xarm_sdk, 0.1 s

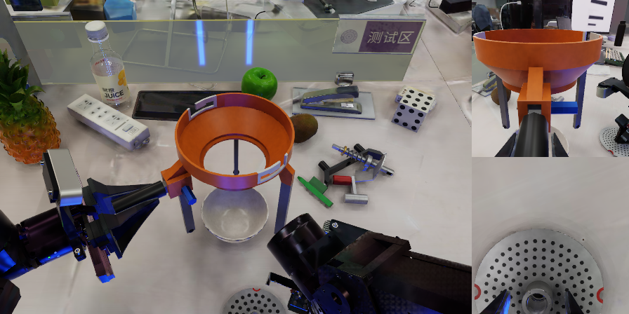R 282 -161 25, 31 -13 -94, -39 -92 1, 37. L 362 84 186, 47 -88 2, -89 -47 0, 20. Camera 71 -26 604, 65 -1 -76, -1 -100 0
right.set_servo_cartesian([282.1, -161.2, 24.8, 179.7, -19.5, -22.6])
right.set_gripper_position(356)
left.set_servo_cartesian([361.9, 84.3, 185.9, 7.9, -88.8, 109.9])
left.set_gripper_position(198)

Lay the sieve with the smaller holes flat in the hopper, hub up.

right.set_servo_cartesian([282.5, -162.2, 21.6, 179.5, -19.7, -22.4])
right.set_gripper_position(323)
left.set_servo_cartesian([362.1, 85.3, 164.6, -9.9, -88.1, 127.5])
left.set_gripper_position(0)
